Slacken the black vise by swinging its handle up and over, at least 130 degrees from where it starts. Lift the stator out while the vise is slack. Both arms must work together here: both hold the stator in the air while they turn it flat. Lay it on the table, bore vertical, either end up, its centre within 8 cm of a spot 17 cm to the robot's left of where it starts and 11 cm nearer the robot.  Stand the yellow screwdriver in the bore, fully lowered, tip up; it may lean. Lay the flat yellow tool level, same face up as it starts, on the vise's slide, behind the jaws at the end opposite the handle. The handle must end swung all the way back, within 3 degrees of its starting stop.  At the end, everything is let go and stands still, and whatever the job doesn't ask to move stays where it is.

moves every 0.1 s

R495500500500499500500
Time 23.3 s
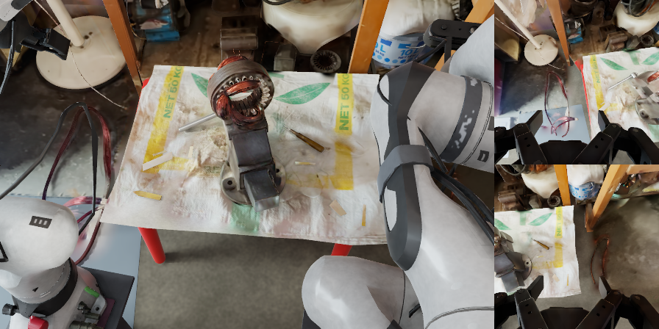C557 R582658381510590543598498481088e538608238 L405653416507588547598503480088e395609266

R489500501499497500500
R475500502498494499494
R463500503497491498494
R453501503496489498490
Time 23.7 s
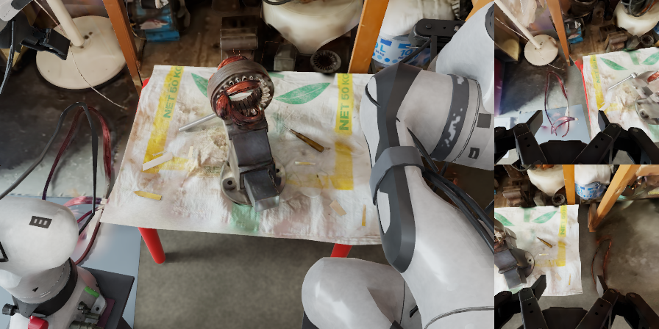C557 R576658382509590542599496488081e540608238 L405653416507588547598503480088e395609266

R449500502496488499494
R450500501496489499500
R450499501496489499493
R449499501496489499493
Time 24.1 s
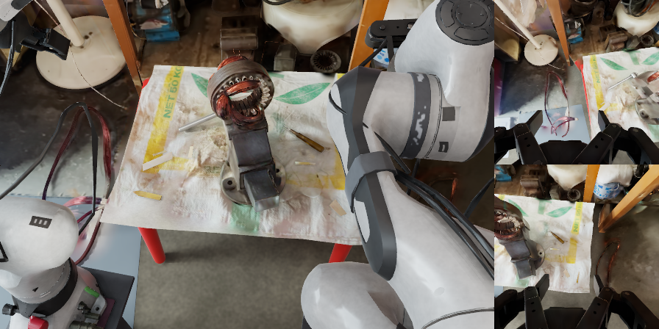C557 R561660384506591540600493501071e544608237 L405653416507588547598503480088e395609266

R448499501496489499500
R460498501496492500500
R461498502496492500494
R458499504495492500494
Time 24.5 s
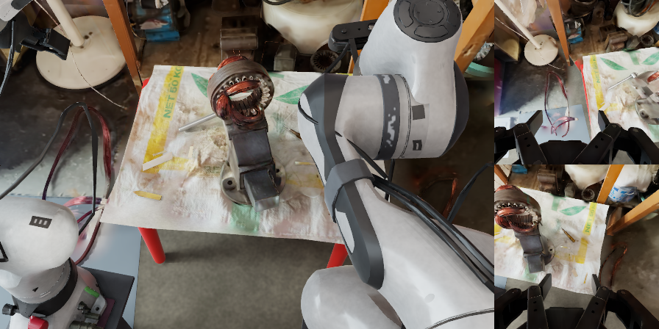C557 R549660384503592539599491512065e549608237 L405653416507588547598503480088e395609266

R452501505494490500500
R461501504495492500500
R460502504495492499493
R457503505495491499493
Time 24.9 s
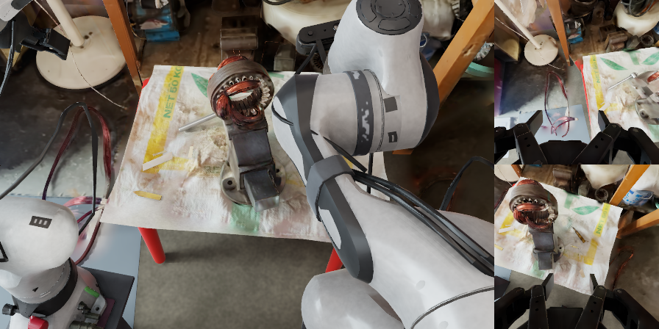C557 R538662384501593536597490522058e552604241 L405653416507588547598503480088e395609266

R451504506494490499495
R460502506495492500500
R459504507495492500493
R457506508495491500493
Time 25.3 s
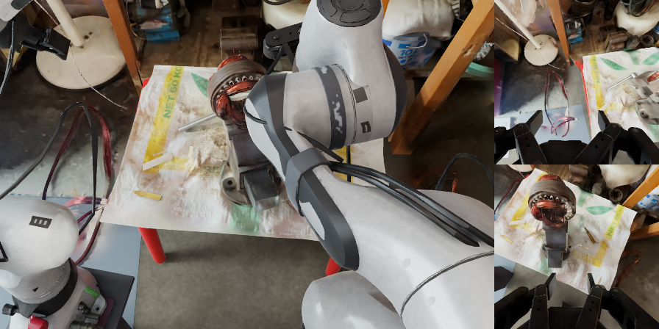C557 R526664384500595532594490532051e554600245 L405653416507588547598503480088e395609266

R451508509496490499495
R459506509497492500500
R458507509496491500493
R456509509496491500493
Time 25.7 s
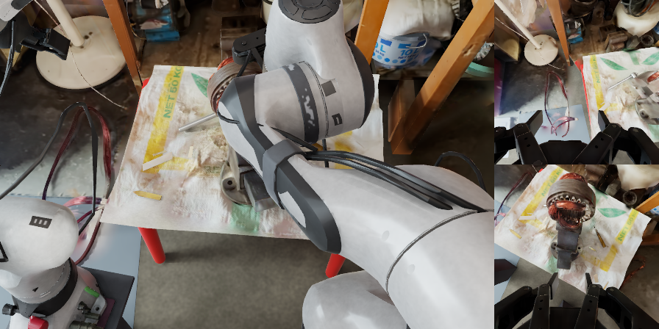C557 R515667385499596529591489541044e554595252 L405653416507588547598503480088e395609266

R451511510496489499495
R459509509497491500500
R458511509496490500494
R457513509496489500494
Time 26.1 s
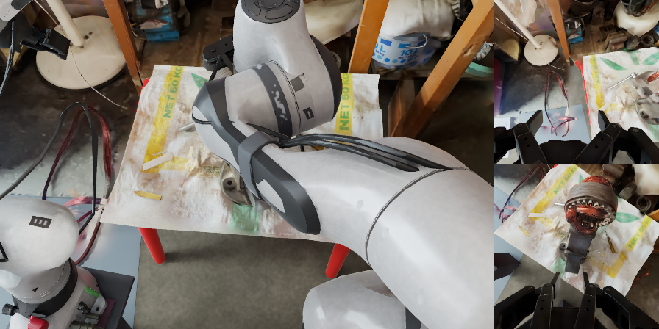C557 R504671386498596526586488549038e554590260 L405653416507588547598503480088e395609266

R452515509496488500500
R460512508496490500500
R459515509496489500500
R457517509496488500500
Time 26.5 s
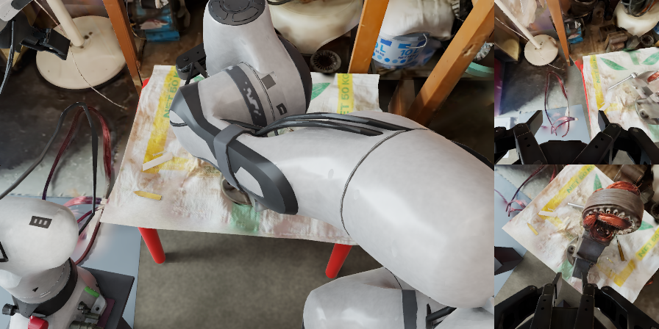C557 R494676387497597523581489558035e552586268 L405653416507588547598503480088e395609266

R453520509496487500500
R461516508496490500500
R461518509496489499494
R460520510496488499494
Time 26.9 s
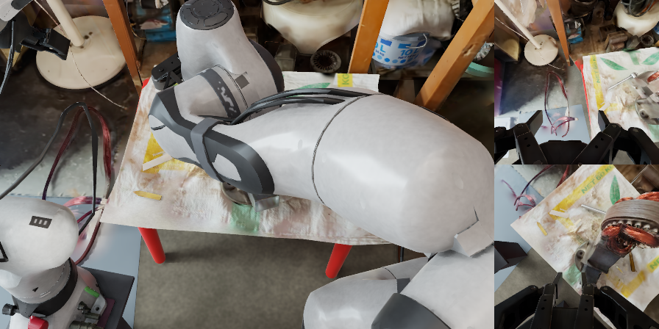C557 R483682387496598519574490566031e548583278 L405653416507588547598503480088e395609266

R457523510496487499500
R465519510497489499500
R465521510497489498500
R464523511497488498500
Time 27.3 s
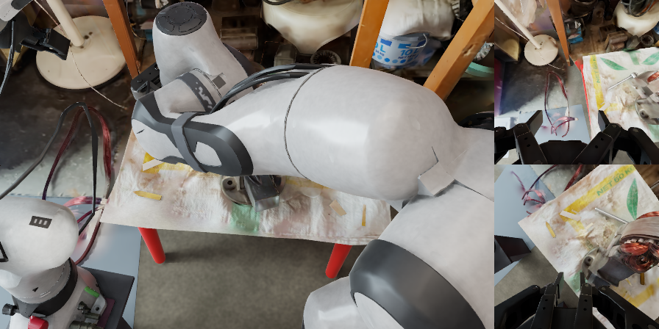C557 R474689388496599515567492573029e545581289 L405653416507588547598503480088e395609266

R460527511497486498500
R467522510498489499500
R466525510497489499500
R465527510497488499500
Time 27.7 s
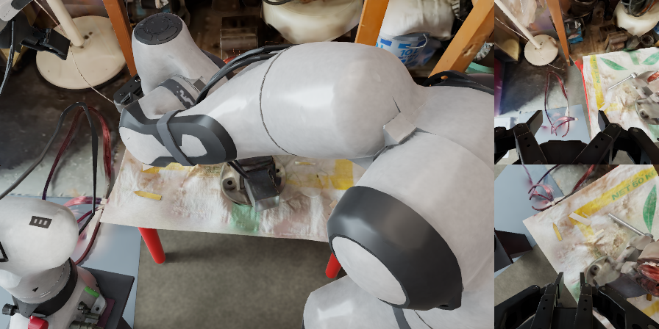C557 R466697389496599512559493580029e541581300 L405653416507588547598503480088e395609266

R462530510497486499500
R468524509497489499500
R468527509497489499500
R467530510497488499500
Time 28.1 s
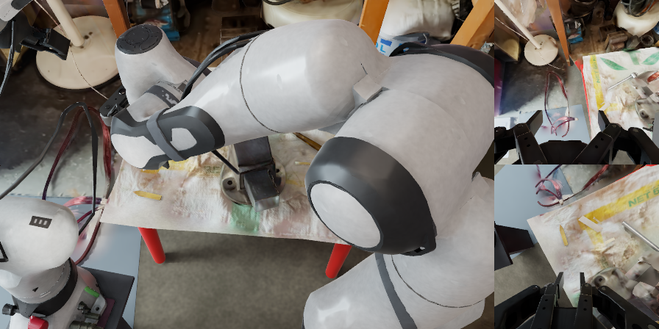C557 R458705389497600508550494586029e537583312 L405653416507588547598503480088e395609266

R463534510497487499500
R469527509497490500500
R468530509497490500500
R469530510497489499500
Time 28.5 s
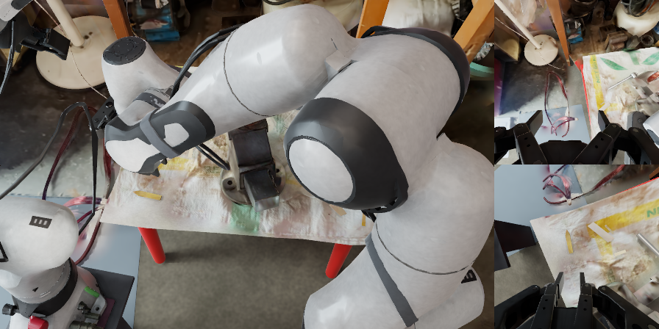C557 R451715390498600505541496591029e533587324 L405653416507588547598503480088e395609266

R469531509498489499500
R473526509498491499500
R476523509498492500500
R480519510499493500500
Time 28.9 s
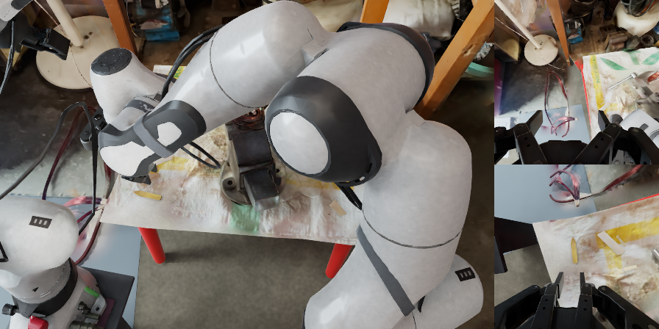C557 R444723390499600501533499594029e529592333 L405653416507588547598503480088e395609266

R483516510499493500500
R485514510500494500500
R487511510500494500500
R489508509500495499500
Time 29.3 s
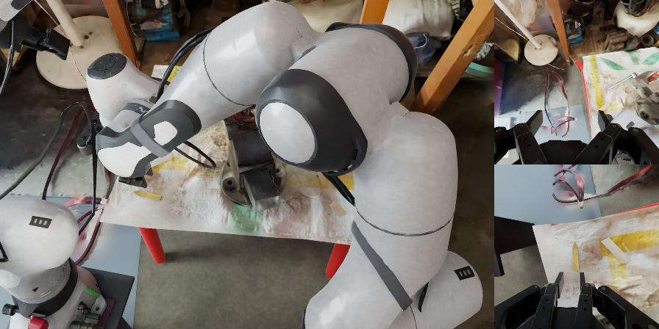C557 R441727390499600500529501596029e527596338 L405653416507588547598503480088e395609266

R490507509501495499500
R491507508501496499500
R491507508500496499500
R492507508500496499500
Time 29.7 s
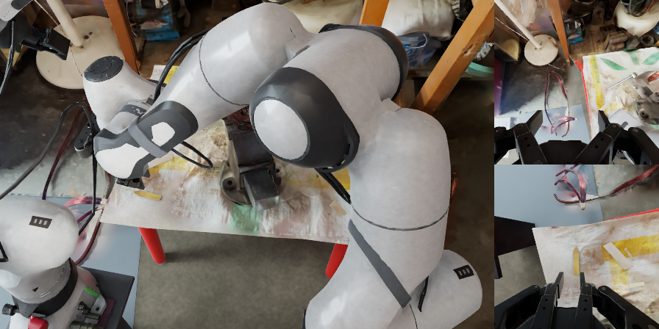C557 R439729390499600499527501596029e525597340 L405653416507588547598503480088e395609266

R494505508501496499500
R496503508501497499500
R497500507
R497499507
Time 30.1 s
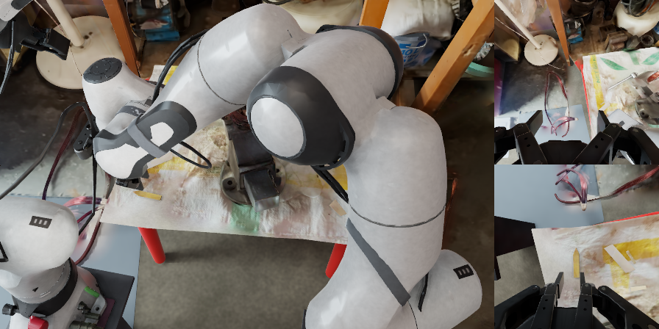C557 R439731391499600499526501597029e525599341 L405653416507588547598503480088e395609266

R498498507
R498499507
R498499505
R499500503
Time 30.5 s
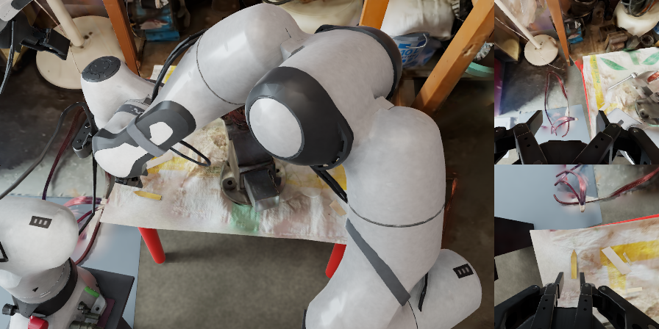C557 R438730392499600500525500597029e524599341 L405653416507588547598503480088e395609266

hold
hold
hold
hold
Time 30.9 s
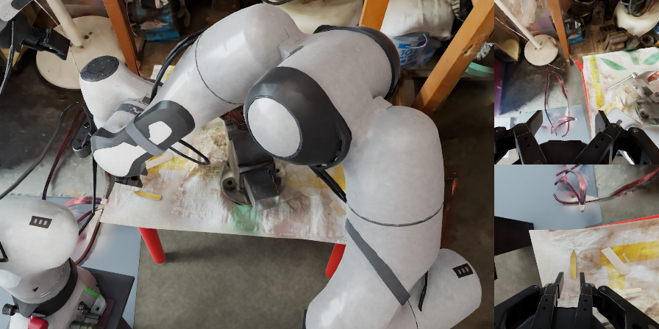C557 R438731392500600500524500597029e524599342 L405653416507588547598503480088e395609266

hold
R501503500
R501506500
R501516499
R500524499
R499532499
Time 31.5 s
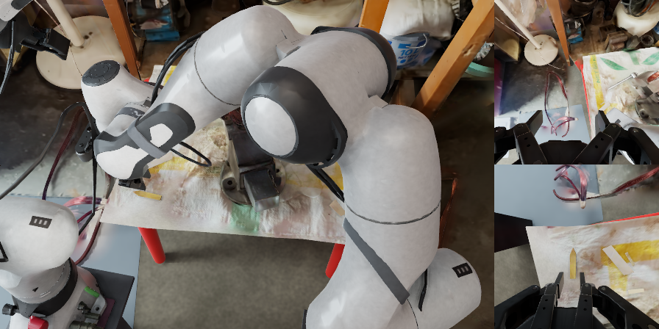C557 R439735392502600499523500597029e523601343 L405653416507588547598503480088e395609266

R496535500
R495532500500502502500
R494527501500503502500
R493520501501503502500
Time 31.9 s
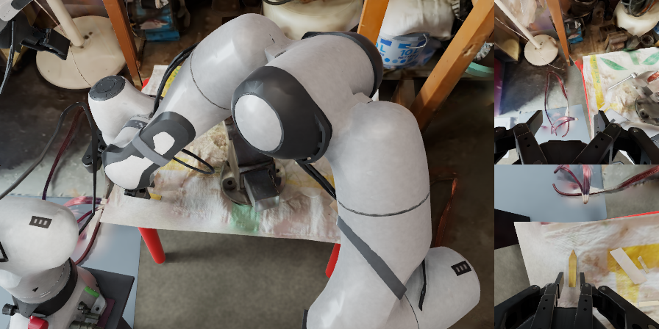C557 R440744392503600498521501598029e520605347 L405653416507588547598503480088e395609266

R493515502502503503500
R493511501502504503500
R494509501501504503500
R494507501501504502500 L501503503499502499500
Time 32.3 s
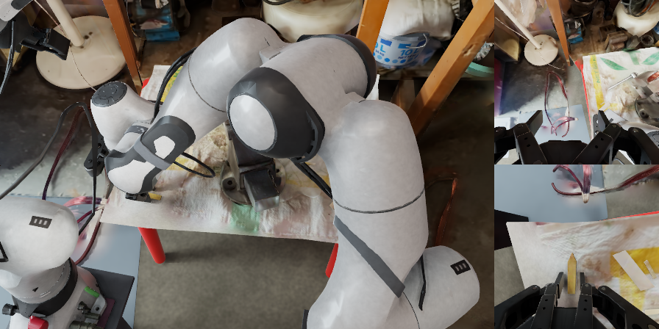C557 R440748392503600498522501598029e519607348 L405653416507588547598503480088e395609266

R494505501501503502500 L501506507499503498500
R494503501502503502500 L503513515497507496493
R494502501502503502500 L506520523496510494493
R495502501501503502470 L511527532494514491486
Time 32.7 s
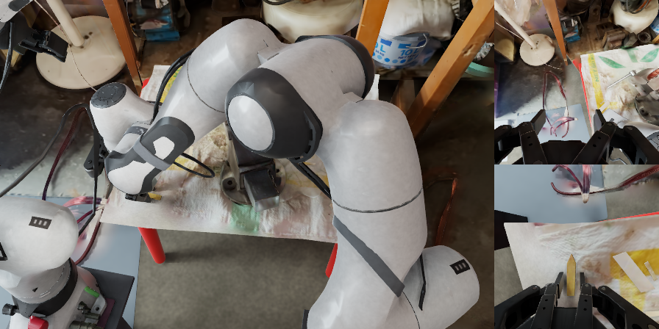C557 R440748392503600499522501598028e519608349 L404657419512589545597500475080e393606269

R495502500501503503470 L515532538493516490493
R496502500501503503474 L514527536493514491494
R500500500500500500484 L500500500500500500500
R500500500500500500487 L500500500500500500500
